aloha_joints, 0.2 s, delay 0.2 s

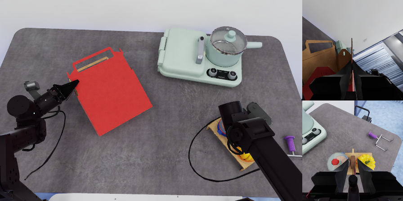R joints 13 71 54 -55 38 64, 267 -353 140, 35 -54 -77, -84 -54 -1, 25. L joints 12 103 43 72 61 -72, 423 231 200, 64 -77 8, -41 -25 88, 3. Camera 0 2 850, 48 -4 -88, -2 -100 3
[0.206, 1.796, 0.749, 1.249, 1.065, -1.253, 0.03, 0.220, 1.232, 0.939, -0.956, 0.659, 1.115, 0.29]

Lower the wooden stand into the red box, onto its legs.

[0.090, 1.599, 0.599, 1.232, 0.943, -1.022, 0.00, 0.220, 1.232, 0.939, -0.956, 0.659, 1.115, 0.29]
